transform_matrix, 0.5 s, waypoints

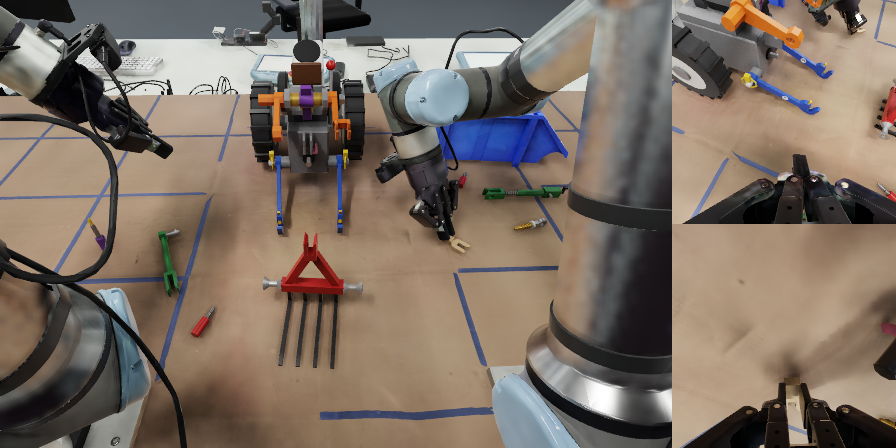R 394 -250 20, -36 -36 -86, 69 -72 1, 15. L 410 241 211, 21 -57 -79, -92 -38 3, 0. Camera -127 -1 562, 71 -5 -70, -5 -100 1
right matrix: 0.628 0.690 -0.359 0.394 0.591 -0.724 -0.356 -0.250 -0.506 0.012 -0.863 0.020; gripper: 0.015
left matrix: 0.322 -0.924 0.206 0.410 -0.727 -0.381 -0.572 0.241 0.607 0.034 -0.794 0.211; gripper: 0.000

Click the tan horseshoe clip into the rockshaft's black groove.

right matrix: 0.513 0.818 -0.259 0.445 0.848 -0.530 0.008 -0.200 -0.131 -0.224 -0.966 0.133; gripper: 0.000
left matrix: 0.323 -0.924 0.206 0.410 -0.727 -0.381 -0.571 0.241 0.606 0.034 -0.795 0.210
